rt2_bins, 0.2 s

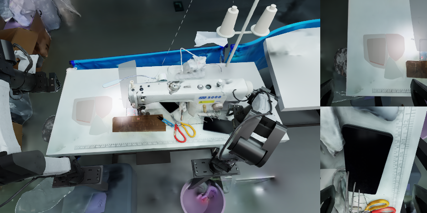R 177 -405 76, 9 20 -98, -99 9 -7, 98. L 274 358 314, 47 -1 -88, 2 -100 2, 98. Camera -154 -46 851, 50 -3 -86, -7 -100 0

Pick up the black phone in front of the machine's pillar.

0 128 127 121 131 130 119 0 128 128 128 128 128 128 0
